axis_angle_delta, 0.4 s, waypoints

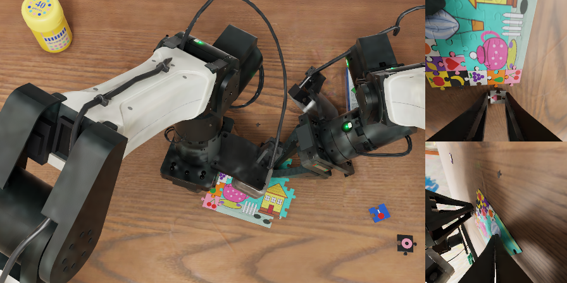R 330 -21 12, -20 80 -57, 11 -56 -82, 0. L 309 82 17, -13 6 -99, -96 25 14, 23. Camera 5 1 850, 39 7 -92, 6 -100 -5

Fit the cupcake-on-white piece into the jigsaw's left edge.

right position: -0.8 -1.3 -2.6; rotation: -0.98 0.20 -0.06 6.5
left position: 0.3 -0.6 0.4; rotation: -0.91 -0.38 -0.17 1.4; gripper: 1.7
